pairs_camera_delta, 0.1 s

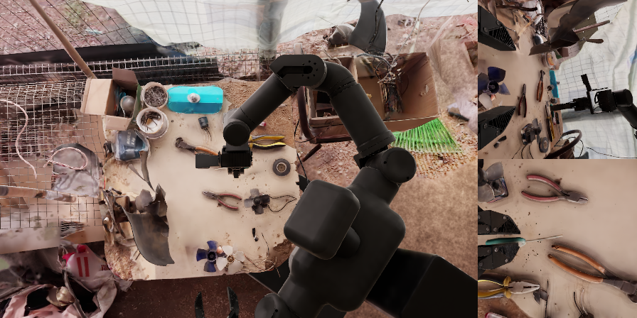R -9 28 1340, 1 17 99, -1 -98 17, 14. L -78 405 1170, -18 -91 37, 97 -9 23, 85. Camera 1418, 0 -17 -99

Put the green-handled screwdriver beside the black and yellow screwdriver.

R: position x=+7 y=-60 z=+0 rotation rx=+0.5 ry=-0.6 rz=-0.4 grip=-14 | L: position x=+0 y=+0 z=+0 rotation rx=-0.1 ry=+0.0 rz=+0.0 grip=+1
